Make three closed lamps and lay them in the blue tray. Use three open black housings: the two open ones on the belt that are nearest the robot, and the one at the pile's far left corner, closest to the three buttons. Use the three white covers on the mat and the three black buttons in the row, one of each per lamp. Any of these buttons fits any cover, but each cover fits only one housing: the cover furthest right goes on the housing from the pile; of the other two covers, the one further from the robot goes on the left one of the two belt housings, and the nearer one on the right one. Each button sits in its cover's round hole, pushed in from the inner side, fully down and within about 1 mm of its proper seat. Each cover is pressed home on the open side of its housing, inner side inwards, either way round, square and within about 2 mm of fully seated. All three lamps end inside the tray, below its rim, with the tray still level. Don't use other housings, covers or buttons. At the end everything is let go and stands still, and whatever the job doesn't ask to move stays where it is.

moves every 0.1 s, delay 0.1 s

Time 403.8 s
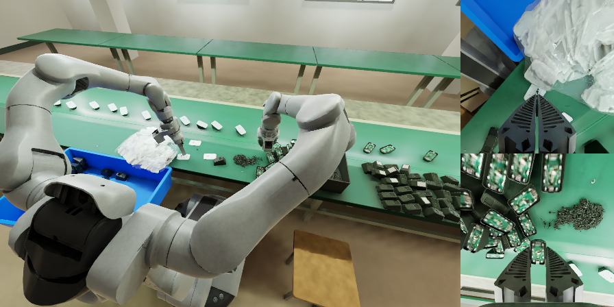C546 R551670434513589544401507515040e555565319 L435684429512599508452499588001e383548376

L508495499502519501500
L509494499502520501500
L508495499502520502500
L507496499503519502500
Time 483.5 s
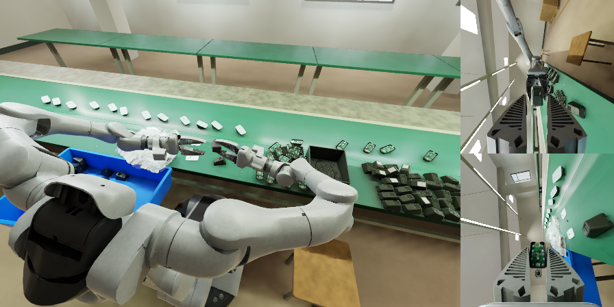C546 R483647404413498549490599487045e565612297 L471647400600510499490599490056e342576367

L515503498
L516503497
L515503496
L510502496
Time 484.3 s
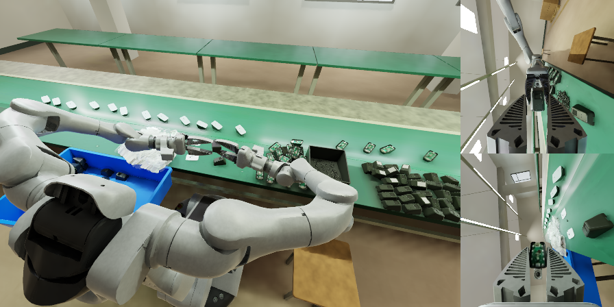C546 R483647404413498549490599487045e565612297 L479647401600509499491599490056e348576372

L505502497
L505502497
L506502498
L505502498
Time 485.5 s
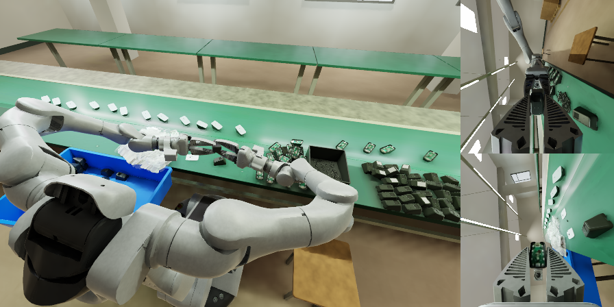C546 R483648404413498549490599487045e565612297 L482648401600509499491599490035e350576373

L500500499500501500492
hold
hold
hold
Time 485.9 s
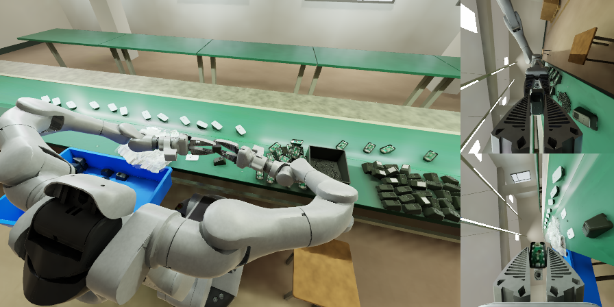C546 R483648404413498549490599487045e565612297 L482648401600509499491599490035e350576373

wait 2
R500500501500500500514
R500500501500500500511
R501500500500500500507
hold
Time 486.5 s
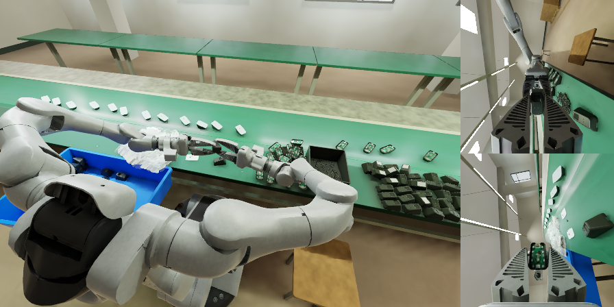C546 R483648404413498549490599487055e565612297 L482648400600509498490599490035e350576373

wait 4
R504500498 L495500501
R508500495 L490500501
R518501492500501499500 L483501504497498502490
R526501489 L478502509495496504490
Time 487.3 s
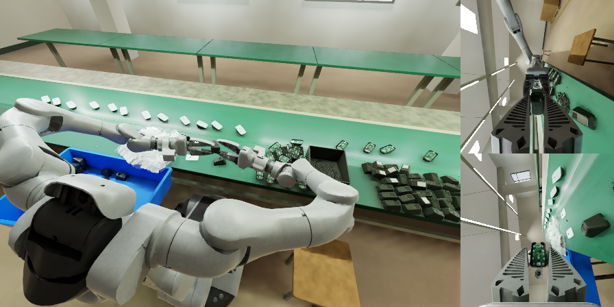C546 R485648402413498549490599487055e565612296 L480649400599510499490599489035e348576372

R533502496500502495500 L479505517492493507490
R537503504499502490500 L482507522489491509490
R537503513498503487500 L486506521489491509490
R535502518498503485500 L488505519490492509490
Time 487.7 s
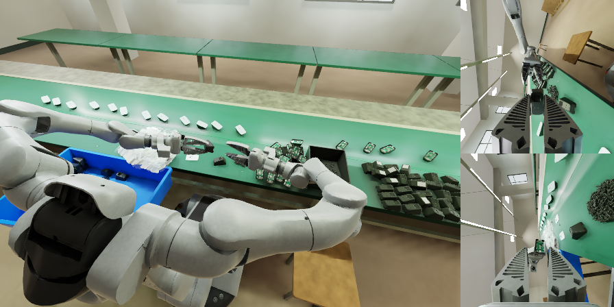C546 R498650401414507550500599486055e566609294 L472653407597521507481595475035e343574367

R527500516498503488500 L491504516492494507490
R527500517498503489500 L491504517492494507490e499489496
R530504517498503487500 L489508518491493508490
R526502516498503488500 L491505517493494507490
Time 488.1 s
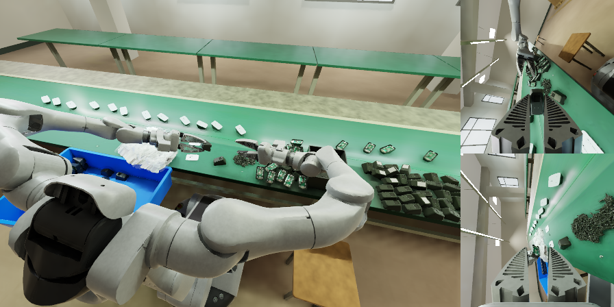C546 R510652408419524553517597482055e567604296 L467656412594533512474588460035e340571365

R525501516498503488500 L491505517492493507490
R528503517498503487500 L489508517491493508490
R525501516498502489500 L491506515493494507490
R525502516498502488500 L491507516492494508490
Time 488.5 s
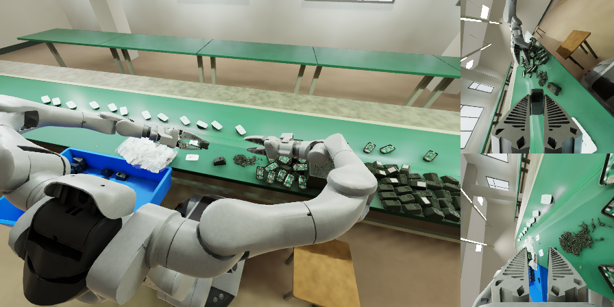C546 R521654414427540555533592478055e567600299 L463659419588544516470579447035e341567364

R528504517497503486500 L489509518490493509490
R525502516498503488500 L490508516492494508490e503493500
R525501517499503488500 L489508517492494508490e503494501
R529504518498503486500 L488510517490492508490
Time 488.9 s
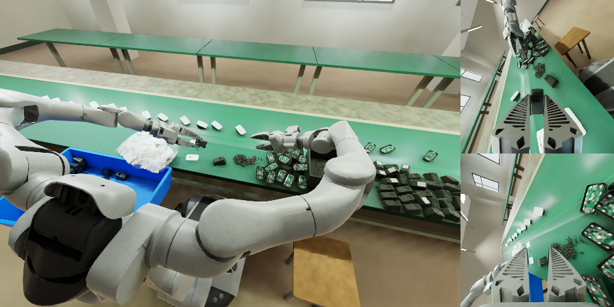C546 R532657420437554556548584474055e565595304 L460662425582555517467568435035e343563364

R526502517498502488500 L489511515492493508490
R526503516498502488500 L490509515492494508490
R529507515497503486500 L489508518490493509490
R525505514498503487500 L490508516492494508490
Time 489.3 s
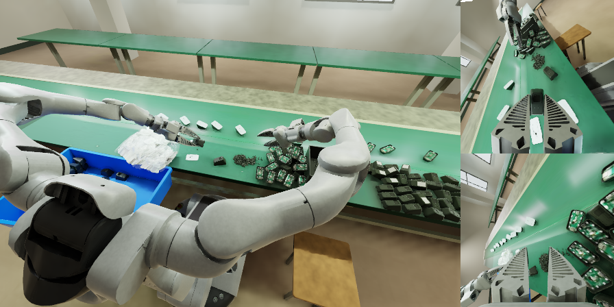C546 R543659426450565556561573469055e563592310 L456665430573566516467555423035e347560366

R527503515498503486532 L488511516491494508490
R531505516498503484532 L486512518488492509490
R522502513499502488519 L490509514491494507490
R522504510499503487500 L490509514490494507490
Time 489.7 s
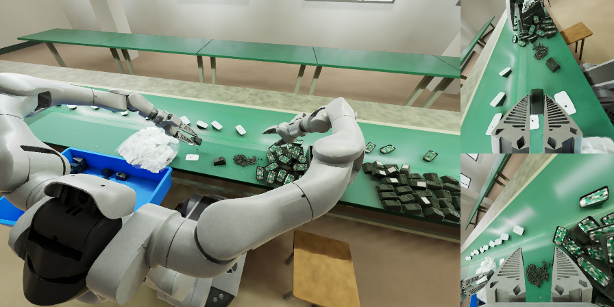C546 R554661431466575556572559465084e561588314 L451668437564575513470541414035e354557370

R530507511498504483500 L487510518486492508490e525503515
R532505513499504482500 L484512523485491510490e532507518
R532505514499503481500 L482516521484491510490
R533507513498503480500 L484515519484491509490
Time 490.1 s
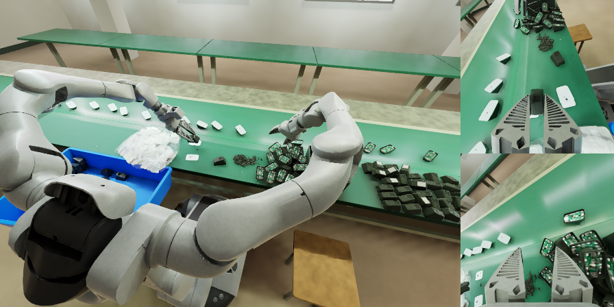C546 R566664436487582556582541459086e561586316 L447670445555583505477521405035e365557376

R532506514498504481500 L486513519485492509490
R532507514498504481500 L490511514489494507490
R532507513498503480500e492508512 L494509510493496505490
R529508512498503481500e492511513 L497505503496498502490
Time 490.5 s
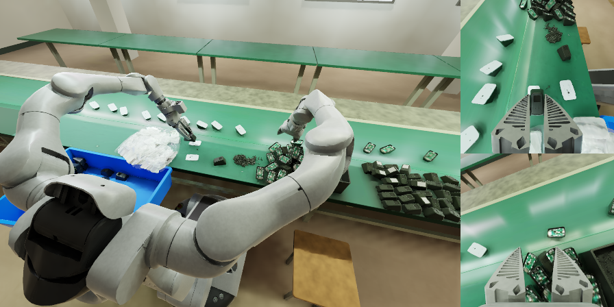C546 R581666441513584553587516453086e558585319 L442673451546589495485502401034e380563382

R524511509498503485500 L500503500
R517509508499502489500
R516506506499502490500
R516505505499502491500
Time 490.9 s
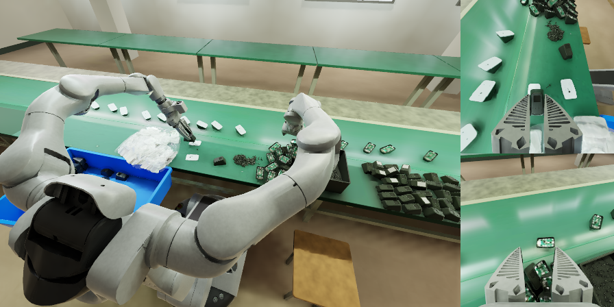C546 R591669444531580551587498450086e555588324 L441675452545589493486500401034e383565383

R513504505499502492500
R511504503499501493500
R509504503499501495500
R507503502499501496500
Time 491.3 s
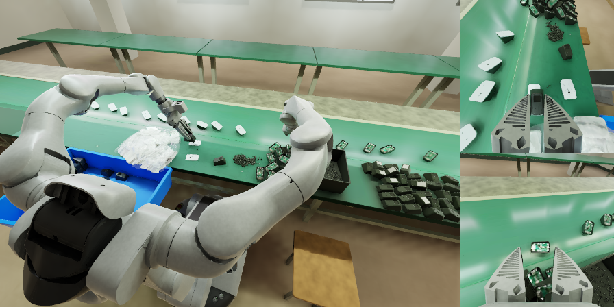C546 R596670446540577550585489449086e553589326 L441674452545589493486499401034e383565383

R506502501499501496500
R506502501500501497500
R507502501500501497500
R507503501499501496500
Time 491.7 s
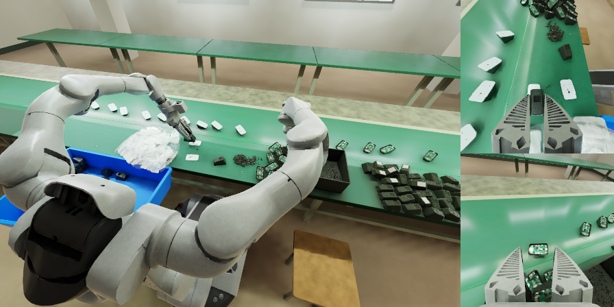C546 R598671447544576549584485448086e552590328 L441674452545589493486499401034e383565383

R506502501499500496500
R504502501
R502501500
hold
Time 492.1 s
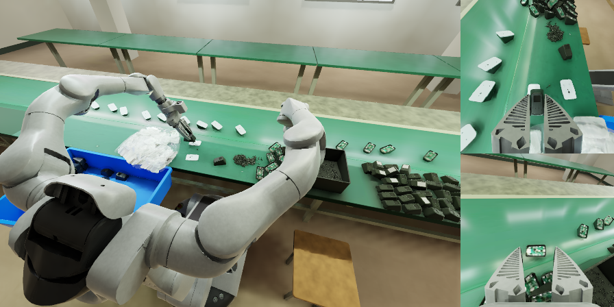C546 R600671447546574548583482448086e551591329 L441674452545589493486499401034e383565383

hold
hold
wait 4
L504500502500500500507
L508501503
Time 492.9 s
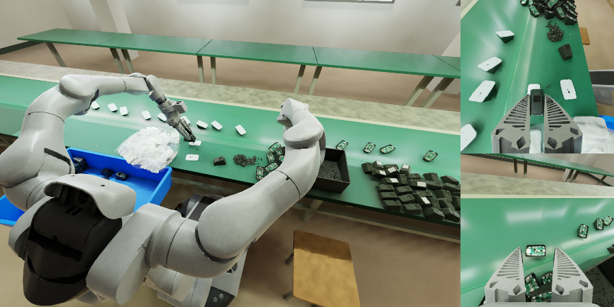C546 R600671447547574548583482447086e551591329 L442674452545589493486499401034e383565383

L514504504
L517506504500499501500
L513508502
L507509502
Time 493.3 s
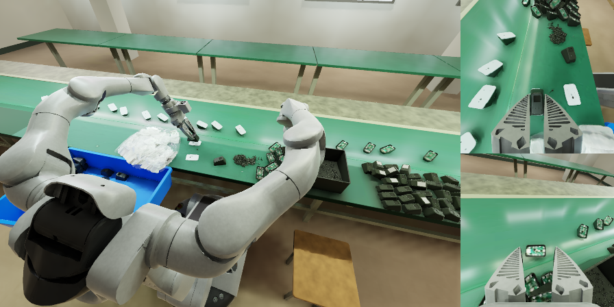C546 R600671447547574548583482448086e551591329 L447675453545589493487499401035e388567384

L502509502
L501509501
L501507501
L501506501
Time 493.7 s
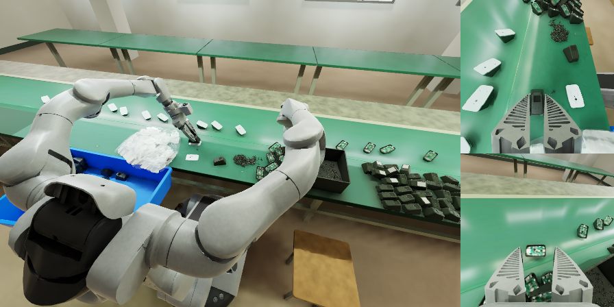C546 R600671447547574548583482448086e551591329 L447679453544589493487499401035e389569384

L501505501
L501504501
L501503501
L501503502
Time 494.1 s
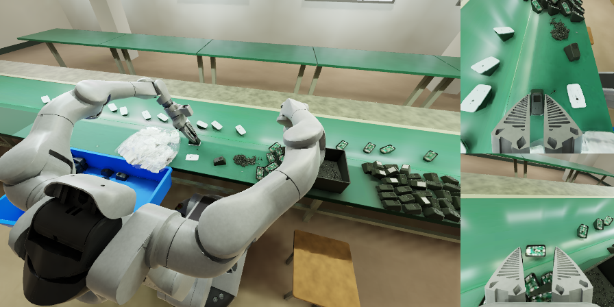C546 R600671447547574548583482448086e551591329 L447681453545589493487499401035e390571385

L501503502
L501504501
L500504501
L500505501
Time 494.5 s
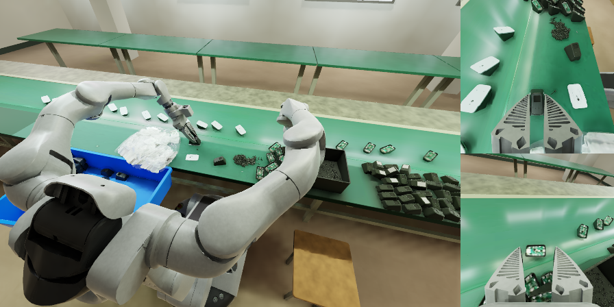C546 R600671447547574548583482448086e551591329 L448682454545589493487499401035e390571385

L500503501
L500502501
L500502501
L500502501
L500500501
L500497501
L500490501
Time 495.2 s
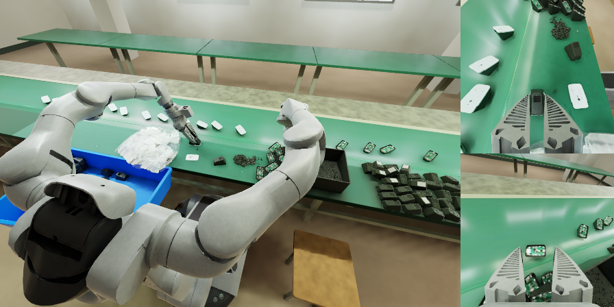C546 R600671447547574548583482448086e551591329 L448682453545589493487499401035e390572385

L499483502
L490480503
L482481504
L483488504
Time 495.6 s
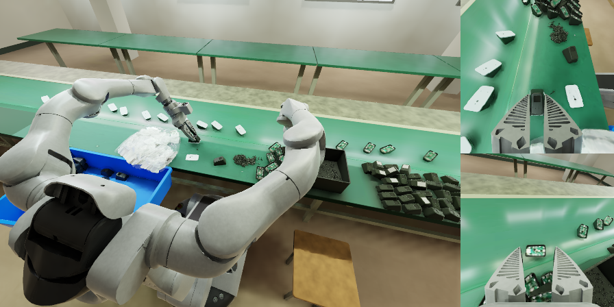C546 R600671447547574548583482448086e551591329 L446677454545589493487499401035e389569384

L489494504
L492497502
L492497502
L492497503
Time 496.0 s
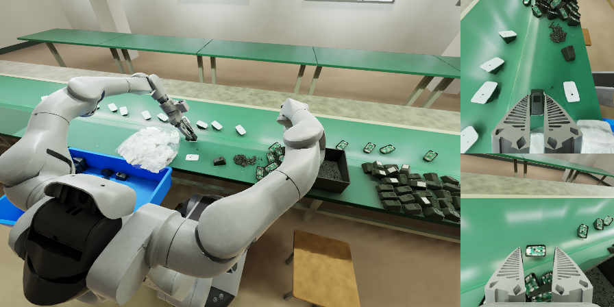C546 R600671447547574548583482448086e551591329 L443675454545589493487498401035e386568384

L494498502
L495499502
L496499502
L497499501
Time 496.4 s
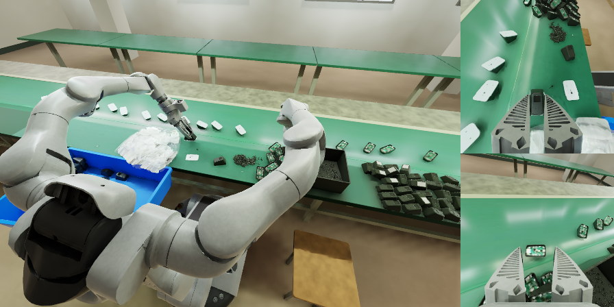C546 R600671447547574548583482448086e551591329 L442674454545589493488499401035e386567384

L497499501
L497499502
L498500501
L499500501
hold
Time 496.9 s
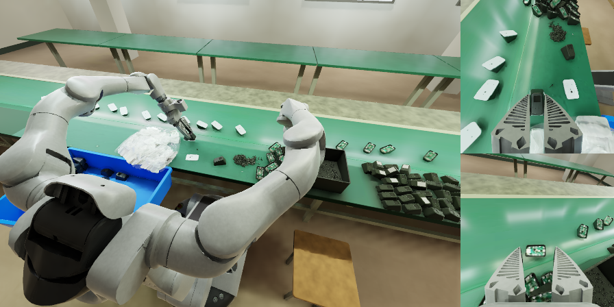C546 R600671447547574548583482448086e551591329 L441674455545589493487499401035e385567384

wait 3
R501506502501501500500 L499498496501503499490
R502511503502502499500 L498496491502505499490
R504519504503503498500 L494491483504510497490
R504524506503503498500 L493485478506514496490
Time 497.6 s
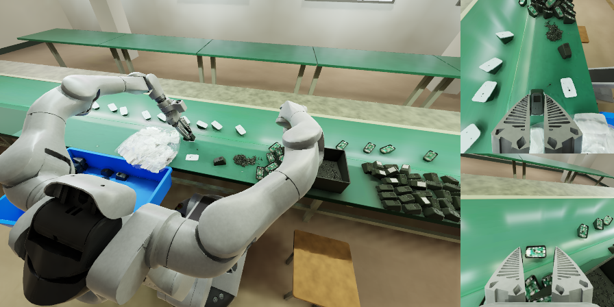C546 R601674448549573549582482445086e550593329 L440673452545589492481501402034e382565383

R503523505 L492482474507517495490
R503519503 L493481472507517495490
R503515503 L492481472507517495490
R503514502 L493480472507518494490
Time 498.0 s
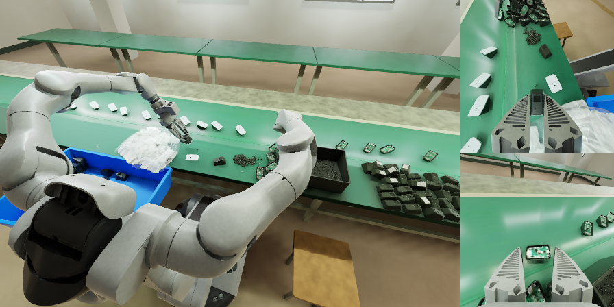C546 R602681451550571549581482444086e548598331 L436668441547587489459511409034e370559378

R503511501 L493481472507518494490
R503509501 L492482471507518495490
R502506500 L492482470507518495490
R501504499 L492482470507518495490
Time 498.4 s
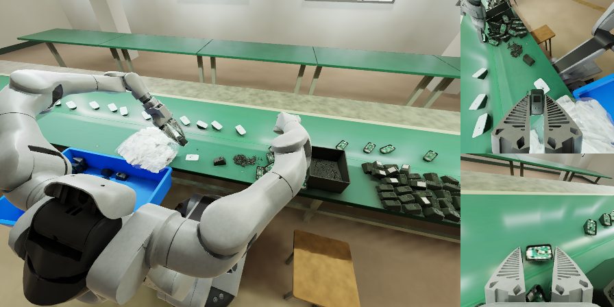C546 R602685452550571549580482443086e546601332 L433662430550585486438523425034e360557373

R501501499500500500493 L491482470506518495490
R501499499500500500493 L492482470506518495490
R501499499500500500486 L492483470507517495490
R501500499500500500486 L492482470507518495490
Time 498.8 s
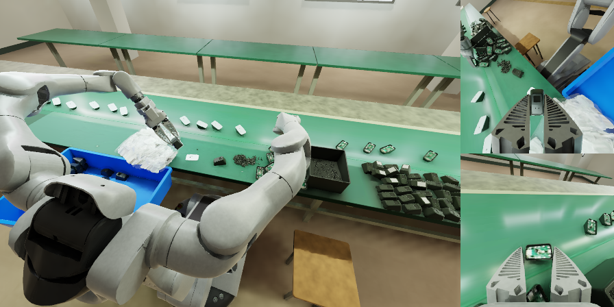C546 R602685451551571549580482443076e546601332 L429656419551584481423533445034e352556368

R501500499500500500486 L492482470507518495490
R501500499500500500486 L492483471507518495490
R501498499500500500493 L492482471507518495490
R501495499500500500493 L492482471507518495490e492492489
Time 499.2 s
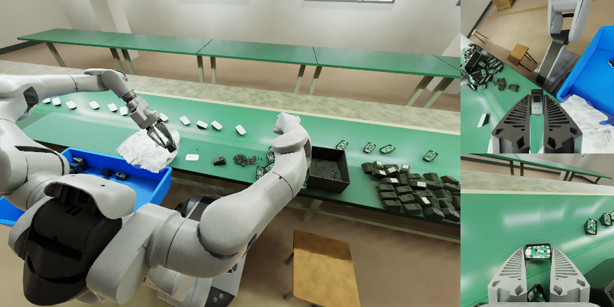C546 R602685451550571549581482444072e546601332 L426650407550583476415543470034e346556364

R500490499500501500493 L491487471506517496490e494491490
R499486498 L490489472506516497490
R495482496 L487503474503511501490
R494479495 L483516475500507505490
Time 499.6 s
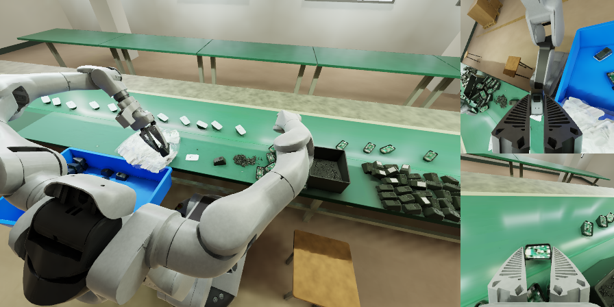C546 R602681450551571549580481443072e547599331 L421646396547583471412547493034e343554360

R494481496e510494491 L486517481499504505490e500494496
R495486498e507498493 L487519484499502505490e502493497
R499495495 L486520484499502506490
R498495495 L485524482498501506490
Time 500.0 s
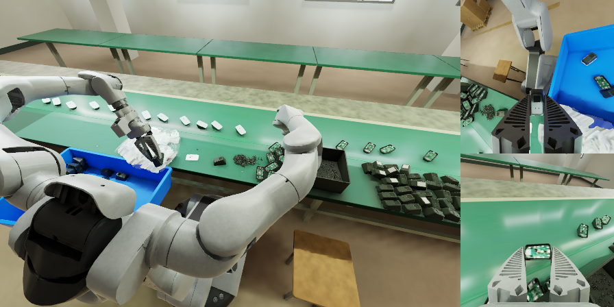C546 R600674449551571549580482443072e550596329 L414654388538586467408540498034e342553359

R498493498 L490516489499500504490
R498496500 L490517488499501505490e501500500
R498499500 L486522485498501506490e502500502
R498499500 L484526482497501507490
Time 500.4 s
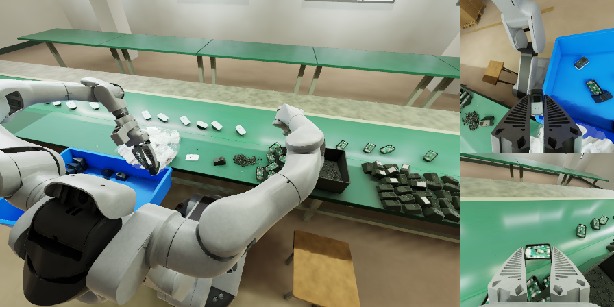C546 R600673448551571549580481443072e551595328 L410661383532588465406534498034e341554358

R498499500 L491516489499500504490
R498499501 L491518487498501505490
L487523484498501506490
L482528480497501507490
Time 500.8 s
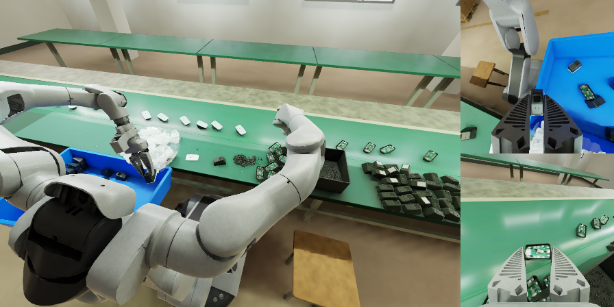C546 R600673448551571549580482443072e551595328 L404671377523590463403525499034e341555359

L490518487498500504490
L489519487498500505490
L485524483498501507490
L483528479497501508490
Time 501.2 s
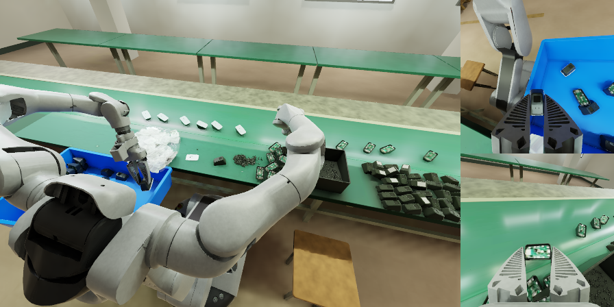C546 R600673448551571549580482443072e551595328 L398679372516590460401517500034e341558360

L489519486497501505490
L489520485497501505490
L486524483498501506490
L484528480498501507490
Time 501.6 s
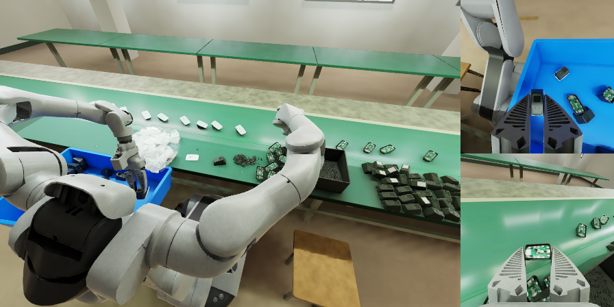C546 R600673448551571549580482443072e551595328 L392688366507590458400509502034e342560362

L490518486498500504490
L492521488498500503490
L491527488498500504490
L493524488498500504490
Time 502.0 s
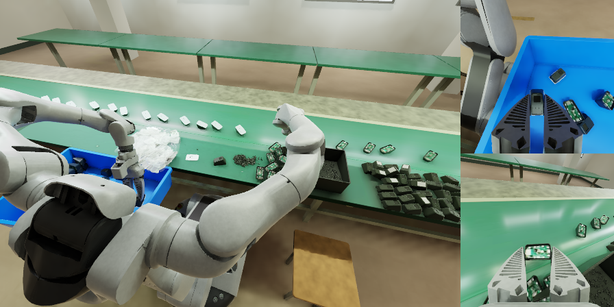C546 R600673448551571549580482443072e551595328 L388697361501590456400502503034e343563364

L496522493
L500521497e501517506
L499520497e500518505
L498514495
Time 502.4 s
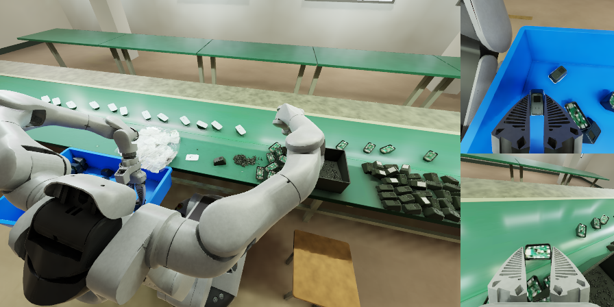C546 R600673449551571549580482443072e551595328 L386705359498589455400500503034e345568368

L500511497
L501510500
L501510500
L501509500
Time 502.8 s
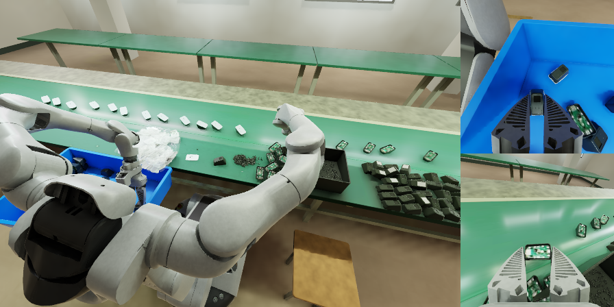C546 R600673449551571549580482443072e551595328 L386709358498589455400500503034e345571369

L501507500
L501506500e498507500
L501506500e498508500
L499507498
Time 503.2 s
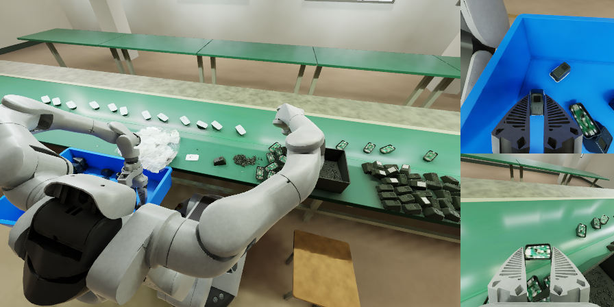C546 R600673449551571549580482443072e551595328 L386711359499589455400500503034e346573370

L499505499
L501503500
L501503501
L501503501500499500514
